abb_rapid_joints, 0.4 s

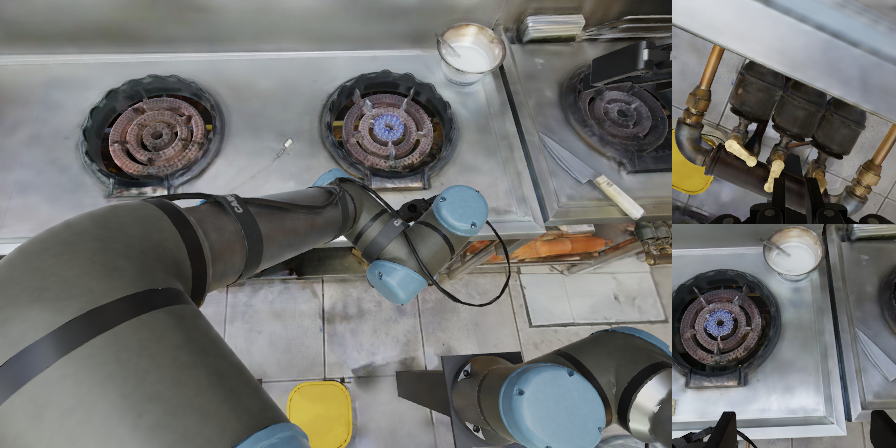R joints -74 -54 -110 -78 82 16, 376 -377 430, 49 -2 -87, -3 -100 0, 88. L joints -139 -117 -110 -45 89 -73, 262 -201 -1, 0 0 -100, 40 -91 0, 16. Camera 70 -1 766, 37 -4 -93, -5 -100 2
T_ROB_R: MoveAbsJ [-73.8,-54.2,-110.3,-78.3,82.3,16.0], vmax, fine, tool0;
T_ROB_R: g_MoveTo 87.6;
T_ROB_L: MoveAbsJ [-138.8,-116.6,-109.7,-45.0,88.8,-72.9], vmax, fine, tool0;
T_ROB_L: g_MoveTo 15.8;

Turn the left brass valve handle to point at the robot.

T_ROB_L: MoveAbsJ [-136.8,-114.6,-113.4,-43.0,88.5,-89.8], vmax, fine, tool0;
